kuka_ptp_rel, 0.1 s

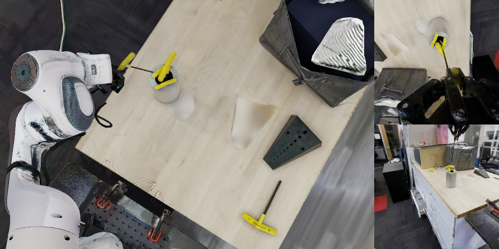R joints 49 -24 -20 -137 -36 129 61, 483 174 432, 44 -13 -89, 25 97 -2, 13. Camera 280 -167 1435, 17 11 -98, 52 -86 -1

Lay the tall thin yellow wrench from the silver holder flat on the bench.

PTP_REL {A1 -0.18, A2 0.04, A3 0.18, A4 0.00, A5 0.15, A6 -0.04, A7 -0.18}
GRIP(0.6)
